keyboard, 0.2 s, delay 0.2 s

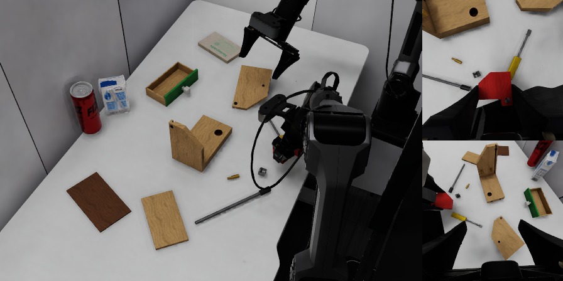R 117 862 969, -45 78 -44, -69 0 72, 100. L 176 948 762, -21 96 18, 71 2 71, 61. Camera 1023, 0 77 64, 100 0 0

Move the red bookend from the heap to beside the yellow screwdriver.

L> d9 f4 w13 i1 q1 j1 x10
